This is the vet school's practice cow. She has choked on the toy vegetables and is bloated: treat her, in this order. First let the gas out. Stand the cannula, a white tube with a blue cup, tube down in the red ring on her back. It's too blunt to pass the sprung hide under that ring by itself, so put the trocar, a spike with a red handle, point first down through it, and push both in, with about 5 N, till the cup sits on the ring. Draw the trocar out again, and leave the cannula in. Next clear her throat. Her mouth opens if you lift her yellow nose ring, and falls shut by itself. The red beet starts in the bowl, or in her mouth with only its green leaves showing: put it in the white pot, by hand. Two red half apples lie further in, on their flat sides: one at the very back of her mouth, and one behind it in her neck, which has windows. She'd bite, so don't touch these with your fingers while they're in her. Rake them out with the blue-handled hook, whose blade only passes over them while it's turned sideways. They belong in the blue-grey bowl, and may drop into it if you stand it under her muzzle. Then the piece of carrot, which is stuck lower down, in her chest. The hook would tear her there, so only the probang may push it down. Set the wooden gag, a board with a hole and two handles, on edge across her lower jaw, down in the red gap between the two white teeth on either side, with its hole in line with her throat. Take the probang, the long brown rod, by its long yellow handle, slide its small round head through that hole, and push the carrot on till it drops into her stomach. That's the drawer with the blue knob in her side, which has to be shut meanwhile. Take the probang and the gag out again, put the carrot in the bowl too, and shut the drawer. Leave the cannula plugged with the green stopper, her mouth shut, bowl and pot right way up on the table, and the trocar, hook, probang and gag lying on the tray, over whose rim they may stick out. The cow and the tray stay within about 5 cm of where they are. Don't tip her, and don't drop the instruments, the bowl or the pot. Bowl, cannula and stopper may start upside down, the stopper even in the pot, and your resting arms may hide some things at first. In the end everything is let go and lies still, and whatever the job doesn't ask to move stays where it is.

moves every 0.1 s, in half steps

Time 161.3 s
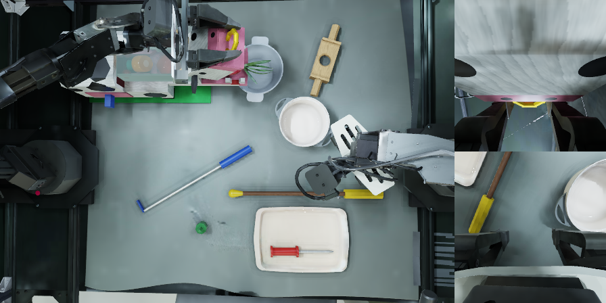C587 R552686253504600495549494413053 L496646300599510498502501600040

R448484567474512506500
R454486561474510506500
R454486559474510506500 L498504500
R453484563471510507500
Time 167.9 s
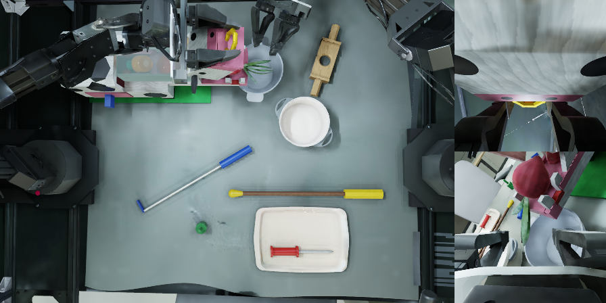C587 R507685307465542416549432446053 L496646300600509498502502600040

R482522467500490508500
R482518465501494504500
R484512463
R492502475
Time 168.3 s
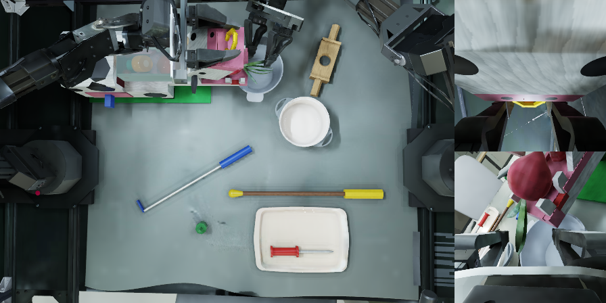C587 R504689302467541415553433447053 L496646300600509498502502600040

R492498482
R494500484
R494502482
R494500482
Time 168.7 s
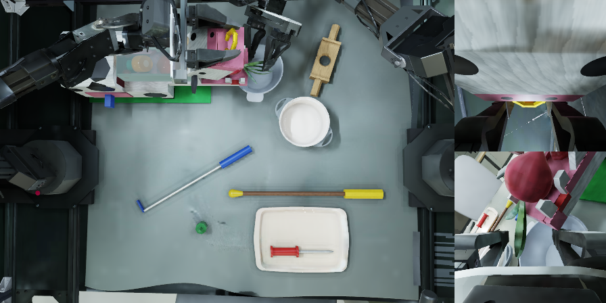C587 R504690300467541415552433447053 L496646300600509498502502600040

R494498484500500500460
R495494486500500502460
R495492488500498502460
R495490488500498502479
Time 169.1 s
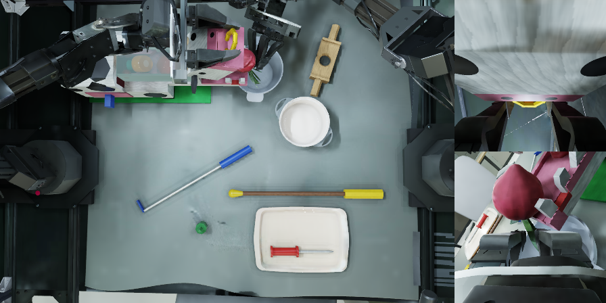C587 R503690299467541415552433447005 L496646300600509498502502600040

R496490491501498502491
R498492493
R497490495
R499492498
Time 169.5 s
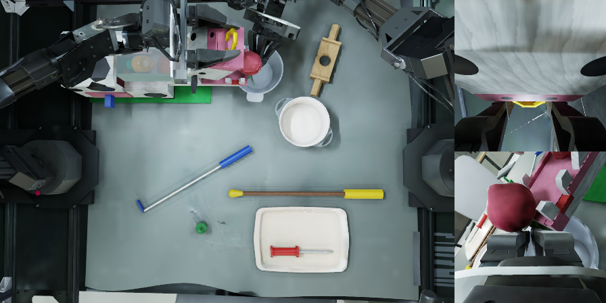C587 R503690299467541415552433447000 L496646300600509498502502600040

R500498498
R502504500500500500500
R502506500
R501506502
hold
R502504500
R501504502
R500504500
R502504500
R502504500
R501504502
R502504500
R502504500
R500504500
R502504500
R501504502
R502504500
R501504502
R500504500
R502504500
R501504502
R502504500
R502506500
R502504500
R501504502
R502504500
R502504500
R501504502
R502504500500500500540
R502504500500500500540
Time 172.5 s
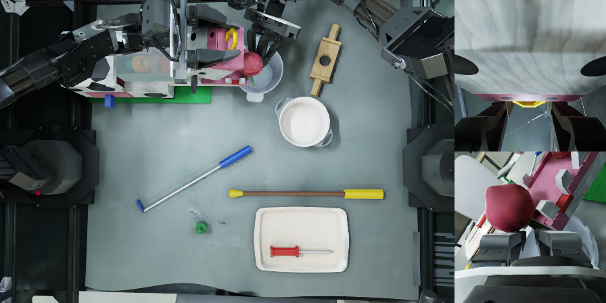C587 R504690299467541415552433448019 L496646300600509498502502600040

R500504500500500500540
R497504497500500500525
R495504495500500500511
R495502495
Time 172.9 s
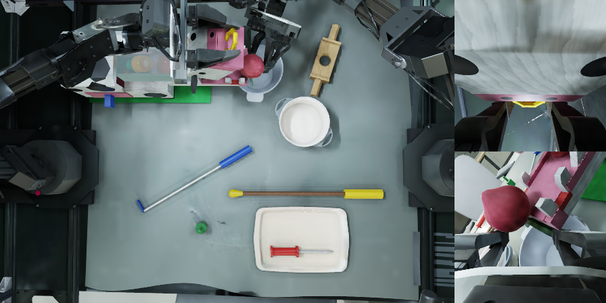C587 R504691299467541415552433447053 L496646300600509498502502600040

R497502497
R497504495
R497502495
R505494512
R514486528
R520476544
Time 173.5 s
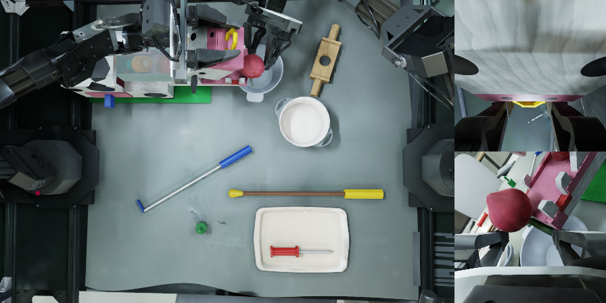C587 R504688302467542415553434447053 L496646300600509498502502600040

R524476553
R520474544
R517474533498502501500
R508460516500500502500
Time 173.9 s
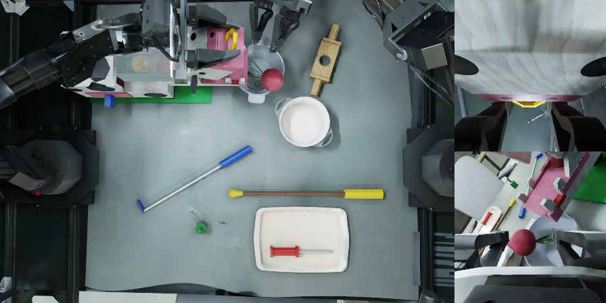C587 R507682309467542415553434447053 L496646300600509498502502600040

R502446507501500502500
R501466502
R500486502500500502500
R500496500
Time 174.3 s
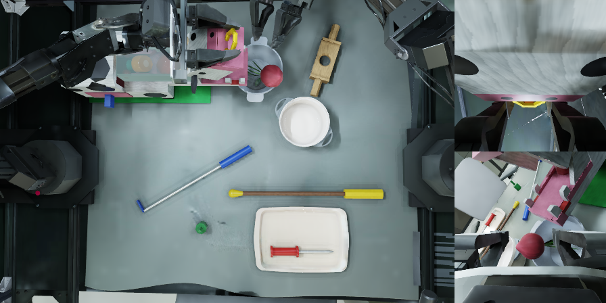C587 R508679309467541415553434447053 L496646300600509498502502600040

hold
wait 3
R509504504501498504508
R517508506501494511508
R522512510505490520505
